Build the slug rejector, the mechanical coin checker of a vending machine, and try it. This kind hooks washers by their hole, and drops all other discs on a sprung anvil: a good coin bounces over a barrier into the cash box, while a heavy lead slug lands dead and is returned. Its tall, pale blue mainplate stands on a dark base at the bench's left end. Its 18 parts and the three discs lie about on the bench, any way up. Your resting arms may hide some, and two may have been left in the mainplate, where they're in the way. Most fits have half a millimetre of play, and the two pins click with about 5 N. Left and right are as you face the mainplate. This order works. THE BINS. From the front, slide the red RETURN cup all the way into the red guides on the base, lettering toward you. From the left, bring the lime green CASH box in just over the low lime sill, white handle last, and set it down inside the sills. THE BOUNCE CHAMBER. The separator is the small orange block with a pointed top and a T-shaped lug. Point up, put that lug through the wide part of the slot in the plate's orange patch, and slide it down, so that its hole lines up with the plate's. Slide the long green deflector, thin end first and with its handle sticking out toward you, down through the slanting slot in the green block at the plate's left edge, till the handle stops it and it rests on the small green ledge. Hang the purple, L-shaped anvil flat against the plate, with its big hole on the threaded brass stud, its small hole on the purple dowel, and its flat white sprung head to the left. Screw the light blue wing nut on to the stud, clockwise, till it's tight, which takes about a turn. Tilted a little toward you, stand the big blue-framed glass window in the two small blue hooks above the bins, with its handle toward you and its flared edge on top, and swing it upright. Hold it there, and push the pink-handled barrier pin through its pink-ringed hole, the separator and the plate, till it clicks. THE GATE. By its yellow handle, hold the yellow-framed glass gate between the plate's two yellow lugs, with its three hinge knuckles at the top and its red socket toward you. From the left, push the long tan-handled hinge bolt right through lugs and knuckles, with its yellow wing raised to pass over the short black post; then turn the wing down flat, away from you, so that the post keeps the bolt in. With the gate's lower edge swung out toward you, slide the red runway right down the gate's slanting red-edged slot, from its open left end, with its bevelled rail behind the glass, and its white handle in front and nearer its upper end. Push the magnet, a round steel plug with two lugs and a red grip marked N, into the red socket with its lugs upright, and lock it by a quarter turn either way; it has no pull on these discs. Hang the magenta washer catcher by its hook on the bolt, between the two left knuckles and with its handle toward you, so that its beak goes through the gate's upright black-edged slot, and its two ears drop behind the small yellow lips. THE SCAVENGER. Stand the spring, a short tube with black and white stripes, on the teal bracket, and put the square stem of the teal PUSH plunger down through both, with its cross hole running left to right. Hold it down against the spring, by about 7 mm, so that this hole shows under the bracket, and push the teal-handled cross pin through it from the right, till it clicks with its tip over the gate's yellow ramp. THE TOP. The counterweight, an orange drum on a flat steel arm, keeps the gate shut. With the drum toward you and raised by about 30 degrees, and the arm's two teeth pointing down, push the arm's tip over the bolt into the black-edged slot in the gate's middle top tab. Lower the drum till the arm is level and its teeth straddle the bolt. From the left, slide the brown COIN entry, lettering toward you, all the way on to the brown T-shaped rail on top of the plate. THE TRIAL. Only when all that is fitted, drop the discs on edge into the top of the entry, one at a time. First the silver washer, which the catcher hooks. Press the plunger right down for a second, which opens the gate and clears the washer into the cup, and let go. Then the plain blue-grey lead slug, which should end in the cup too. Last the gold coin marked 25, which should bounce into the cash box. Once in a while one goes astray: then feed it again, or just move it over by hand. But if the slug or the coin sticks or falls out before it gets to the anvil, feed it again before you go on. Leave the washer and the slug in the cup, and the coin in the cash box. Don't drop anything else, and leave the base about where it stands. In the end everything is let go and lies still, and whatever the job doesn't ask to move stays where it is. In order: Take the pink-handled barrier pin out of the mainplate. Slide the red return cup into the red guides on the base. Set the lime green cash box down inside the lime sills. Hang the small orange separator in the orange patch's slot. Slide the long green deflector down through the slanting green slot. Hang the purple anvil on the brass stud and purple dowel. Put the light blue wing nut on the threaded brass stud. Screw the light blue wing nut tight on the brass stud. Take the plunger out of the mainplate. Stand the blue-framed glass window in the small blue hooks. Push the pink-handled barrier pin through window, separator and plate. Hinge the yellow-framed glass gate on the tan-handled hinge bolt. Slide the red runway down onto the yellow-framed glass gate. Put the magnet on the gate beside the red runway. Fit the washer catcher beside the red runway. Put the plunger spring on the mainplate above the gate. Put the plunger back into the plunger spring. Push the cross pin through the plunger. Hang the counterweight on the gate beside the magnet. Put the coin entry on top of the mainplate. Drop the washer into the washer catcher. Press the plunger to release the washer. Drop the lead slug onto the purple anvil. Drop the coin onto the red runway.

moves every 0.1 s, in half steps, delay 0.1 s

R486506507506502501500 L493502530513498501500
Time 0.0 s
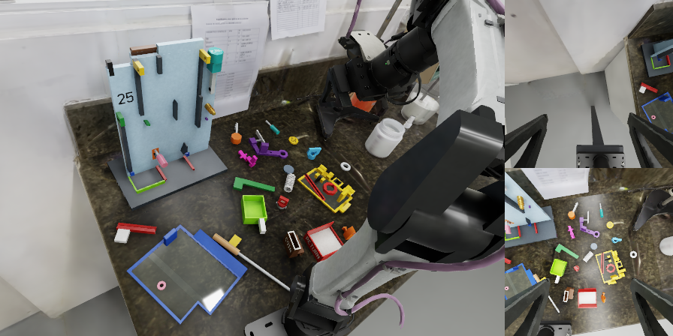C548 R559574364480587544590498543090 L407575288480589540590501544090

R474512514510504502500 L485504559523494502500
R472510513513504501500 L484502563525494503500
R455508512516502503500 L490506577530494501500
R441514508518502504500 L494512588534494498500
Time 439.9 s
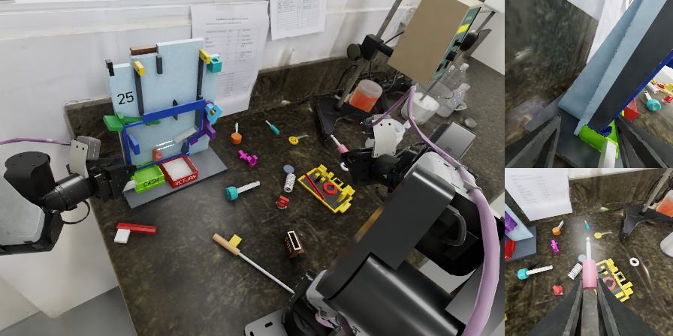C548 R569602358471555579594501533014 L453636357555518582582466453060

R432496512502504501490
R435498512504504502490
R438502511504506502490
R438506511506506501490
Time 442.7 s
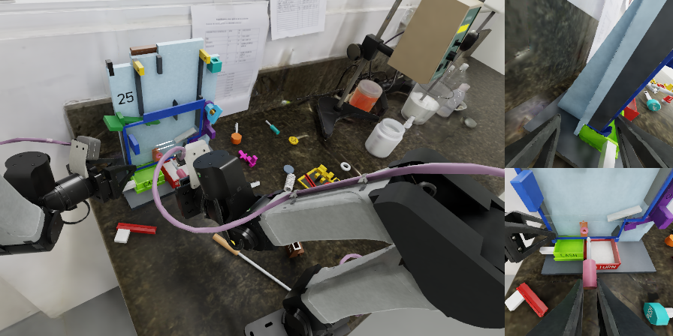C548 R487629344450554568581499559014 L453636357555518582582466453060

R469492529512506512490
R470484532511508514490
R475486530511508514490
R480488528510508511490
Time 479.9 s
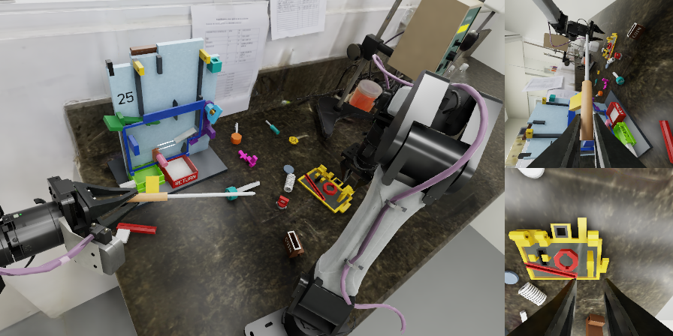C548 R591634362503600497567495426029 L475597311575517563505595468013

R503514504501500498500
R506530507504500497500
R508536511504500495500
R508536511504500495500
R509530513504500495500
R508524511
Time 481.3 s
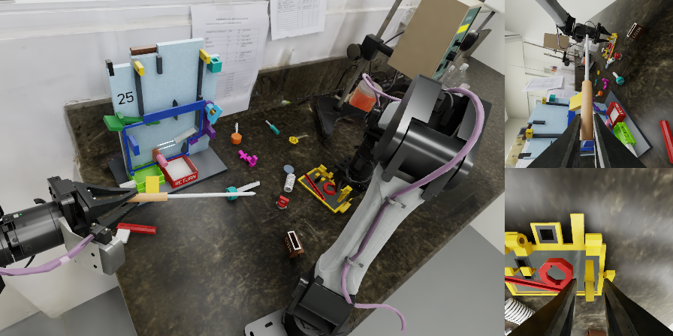C548 R591644361503600495567495426029 L475597311575517563505595468013

R507500508
R507500508
R507500508
R507498508
R506498507
R506496507
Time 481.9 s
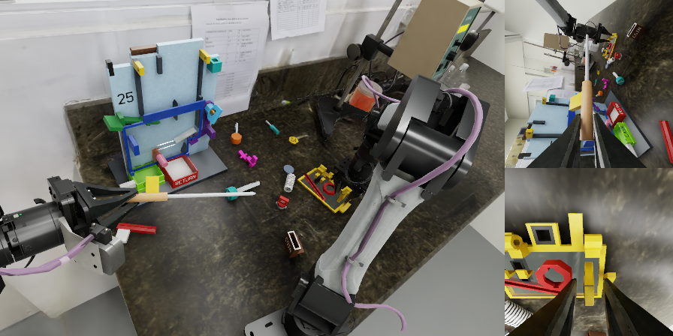C548 R591644361503600495567495426029 L475597311575517563505595468013

R504496506
R505498504
hold
hold
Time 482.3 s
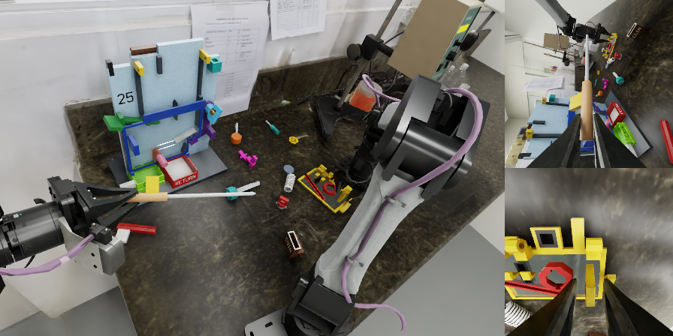C548 R592644362503600496567495426029 L475597311575517563505595468013

hold
R500500500500500500471
R500500500500500500471
R500500500500500500490
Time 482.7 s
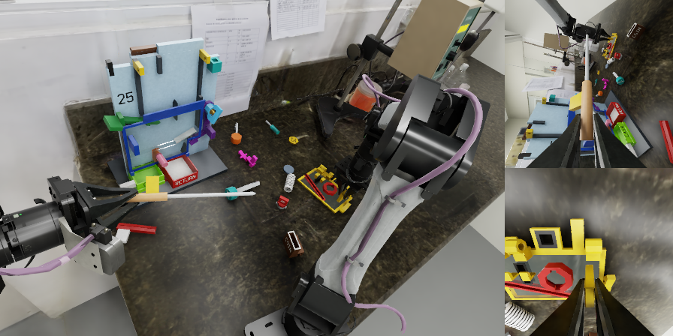C548 R592644362504600496567495426009 L475597311575517563505595468013

R498500499500500500492
R498500499500500500492
R498500499500500500492
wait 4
R497484496 L478488505504494502490
R494468493499500502492 L454476509509490504490
R491460496502498501492 L432460517514484507490
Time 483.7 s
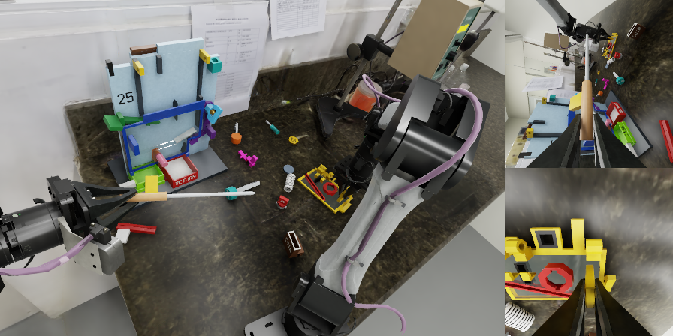C548 R592644362504600496567494426009 L473597312574517565506595469013

R489452499504498500492 L426450521518482508490
R489446508512496499492 L427440523520482509490
R495448511512496499492 L450452516515490509490
R489450515516494499492 L449454518515488509490
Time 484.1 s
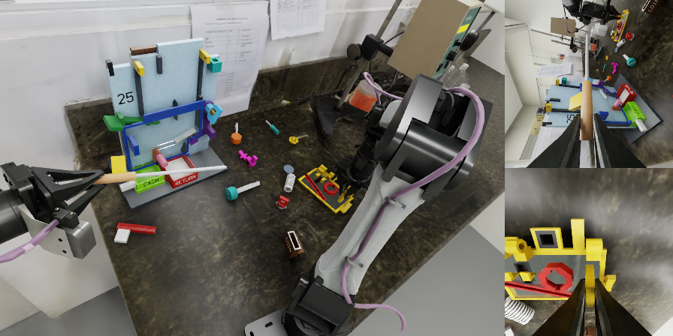C548 R591641361504600496567494426009 L461590315565513575506597477013

R482454516518492500492 L444452520515486509490
R474452517522490499492 L427446523518482508490
R475458515520490500492 L441452521516486508490
R468460516524486500492 L441452521516486508490
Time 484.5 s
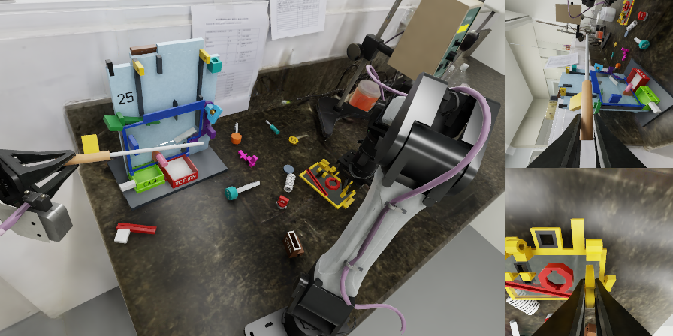C548 R590637361506600501569497428009 L451584317558510581505599484013

R462462520527484499492 L438450524517484510490
R453458520531482499492 L423442528519480511490
R462460524529486500492 L440450525517484510490
R457454526533482500492 L438450524518484508490
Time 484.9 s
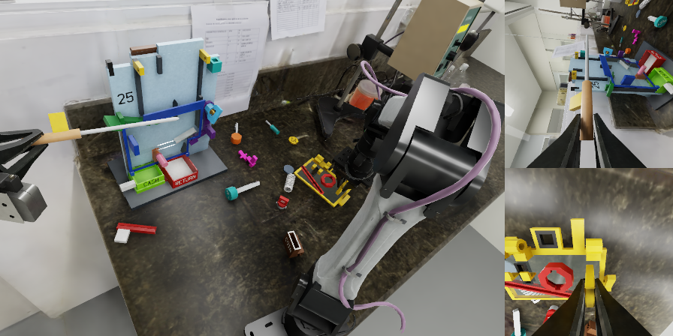C548 R585634361506599509573502432009 L441579320551506586503600491013

R449450525538478500492 L433452526518482508490
R446450521538478500492 L434452524516482508490
R434440524544474501492 L439456531514484507490
R429436529548472501492 L444464535513486506490
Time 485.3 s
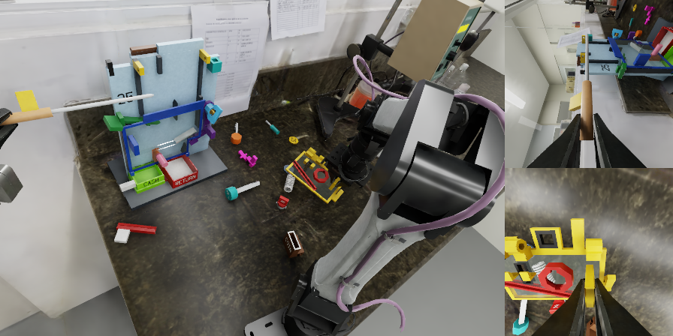C548 R577629361505597524580510441009 L433574323544502590501600498013

R419432526553468500492 L448482546507488503490
R414428528555466499492 L451496548504490502490
R415424531558466499492 L466496535504492502490
R416424533560466499492 L476490522504492502490
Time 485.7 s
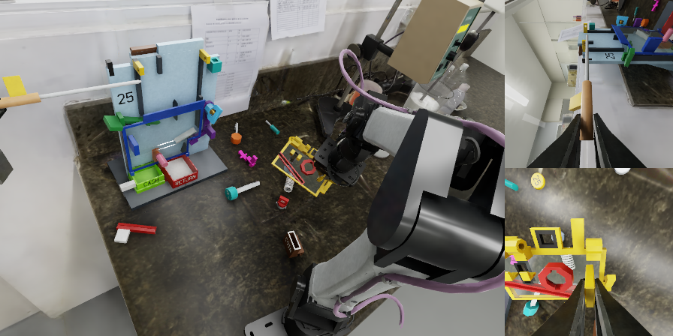C548 R565622360502590543588519457009 L428576329543502590501600497013

R416422533560466499492 L483482512505492503490
R416418533562468500492 L484480510505492503490
R415414535562466500492 L484482510504494502490
R415412535564466501492 L487484509504494502490
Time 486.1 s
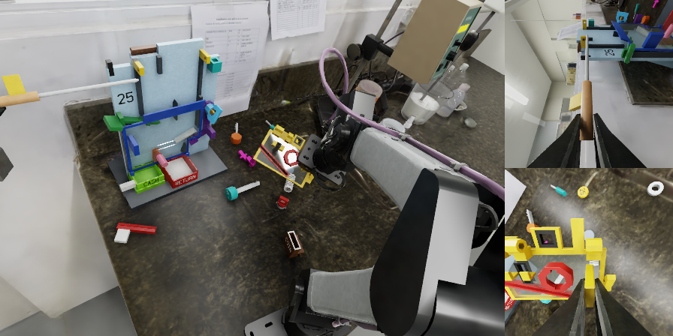C548 R554617361496581559594524474009 L427575329543501590500600498013

R415408535565466502492 L487486509504494502490
R412404532566466500492 L490496507
R410398531568466501492 L494500504
R411392529570466502492 L496502503
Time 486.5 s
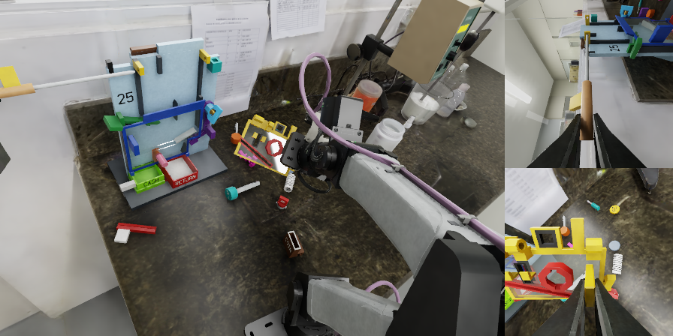C548 R541610361485567573596526496009 L426573330540500591500600500013

R414390528570468502492
R417388527572468503492
R414382524572468503492
R416378520573468503492
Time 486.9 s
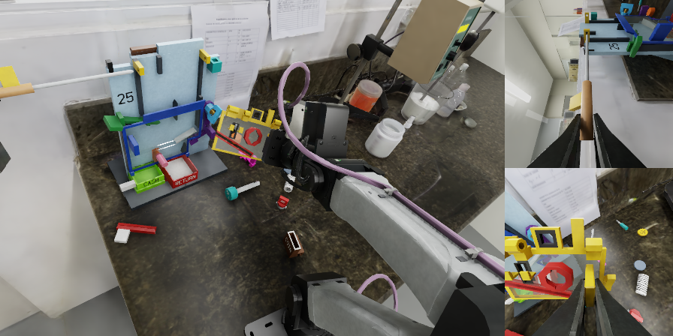C548 R529604362472550582595524518009 L426574330540500592500600500013

R414372515575468504492
R415370511576468507492
R414368508576468507492
R414370504575468509492
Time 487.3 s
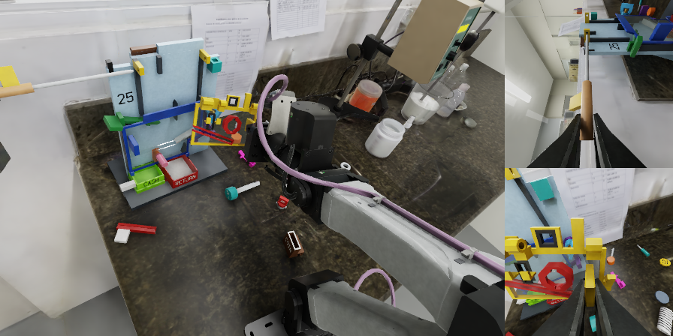C548 R516596363458531585591515539009 L426573330540500592500600500013

R416376500573468510492
R419380498570468511492
R443392495557476511492
R451404501550482512492
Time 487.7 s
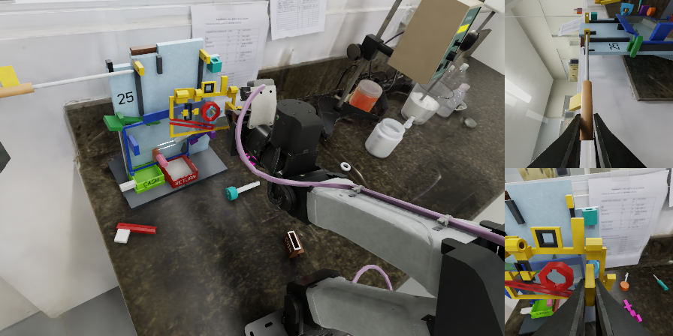C548 R504590365446514583584504554009 L426573330540500592500600500013

R454416505542484513492
R460426506535486514492
R465428508531490514492
R471420511530492516492
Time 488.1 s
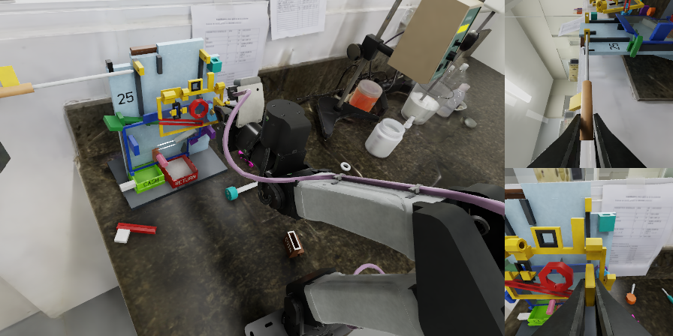C548 R501592366444513582582501557009 L426573330540500592500600500013

R470420512530492516492
R474422514528494515492
R475422510528494515492
R476424509526494515492
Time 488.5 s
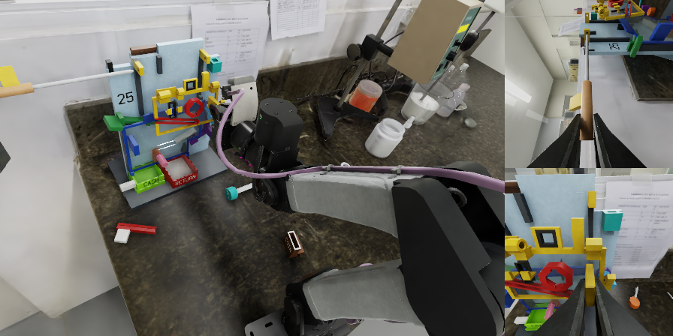C548 R498593369443513581582501558009 L426573330540500592500600500013

R479424508525494516492
R479426508524494515492
R480426506524494515492
R481424502524494515492
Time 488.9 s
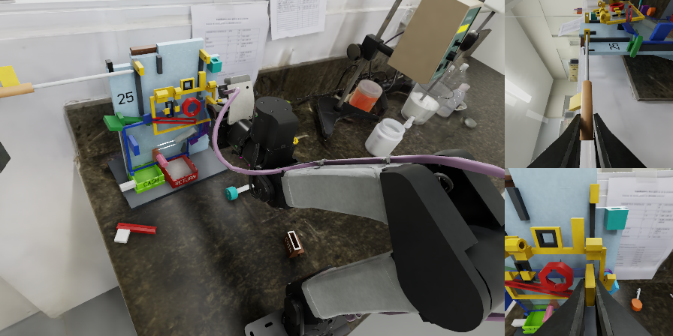C548 R497594370442513581581501558009 L426573330540500592500600500013

R485422499525494516492
R485420499525494516492
R485420499525496516492
R487422499524496515492
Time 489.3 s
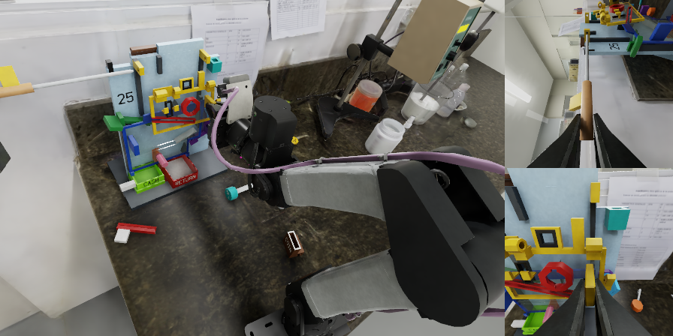C548 R496593371442512581581501558009 L426573330540500592500600500013

R489428499522496515492
R495442497519498511492
R497458496514498509492
R500470496510498507492
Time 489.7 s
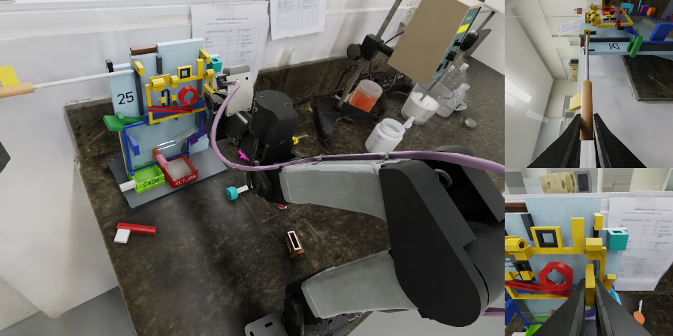C548 R495586371441503581581500559009 L426573330540500592500600500013

R499480497506498505492
R501490498
hold
hold
